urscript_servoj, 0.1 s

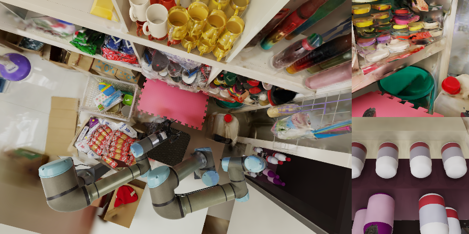R joints 9 -135 139 -133 -109 23, 93 -792 703, -23 -63 -75, 94 -35 0, 74. L joints 13 -57 95 -194 -80 -183, 365 -281 658, 38 -83 -41, -91 -41 -1, 76. Camera 372 -226 1601, 6 -5 -100, -8 -100 4
servoj([0.1509, -2.3489, 2.4310, -2.3263, -1.9069, 0.3993]) # right
rq_move(40) # right
servoj([0.2324, -0.9873, 1.6606, -3.3903, -1.3936, -3.2020]) # left
rq_move(34) # left

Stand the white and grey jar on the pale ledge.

halt
